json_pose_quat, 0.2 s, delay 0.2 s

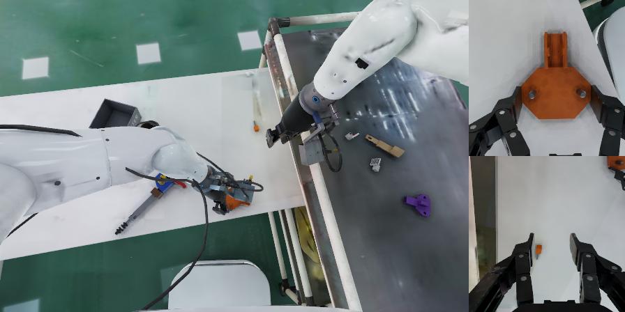R 391 -163 182, 2 10 -99, -31 95 9, 41. L 249 -35 8, -8 -33 -94, -97 23 0, 76. Camera 138 0 809, 32 -6 -95, -2 -100 5
{"right": {"position": [0.391, -0.163, 0.182], "rotation": [0.019, -0.157, 0.986, 0.047], "gripper": 0.041}, "left": {"position": [0.249, -0.035, 0.008], "rotation": [0.134, 0.609, -0.774, 0.106], "gripper": 0.076}}

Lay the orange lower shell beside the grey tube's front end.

{"right": {"position": [0.391, -0.164, 0.182], "rotation": [0.019, -0.157, 0.986, 0.048], "gripper": 0.042}, "left": {"position": [0.249, -0.030, 0.011], "rotation": [0.140, 0.614, -0.770, 0.107], "gripper": 0.035}}
